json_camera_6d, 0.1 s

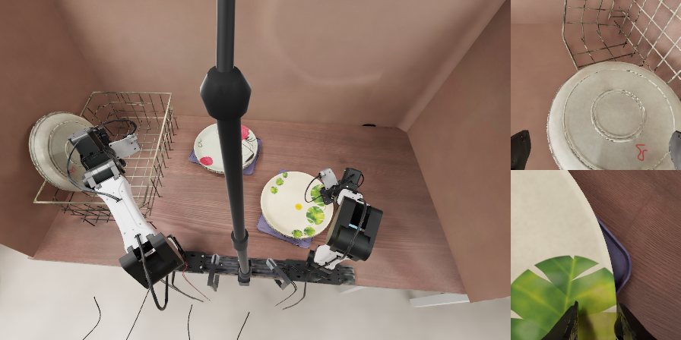R 300 88 1036, -10 -3 99, 90 -43 8, 21. L -487 -79 779, -48 -38 79, 22 82 53, 89. Camera 964, 2 -54 -84
{"right": {"position": [0.300, 0.088, 1.036], "rotation": [-0.422, -0.904, -0.070, 0.901, -0.426, 0.077], "gripper": 0.021}, "left": {"position": [-0.487, -0.079, 0.779], "rotation": [0.847, -0.429, 0.315, 0.219, 0.820, 0.528], "gripper": 0.089}}

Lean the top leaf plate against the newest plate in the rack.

{"right": {"position": [0.285, 0.103, 1.037], "rotation": [-0.352, -0.936, -0.024, 0.918, -0.351, 0.185], "gripper": 0.020}, "left": {"position": [-0.412, -0.066, 0.781], "rotation": [0.958, -0.229, 0.172, 0.122, 0.871, 0.477], "gripper": 0.090}}
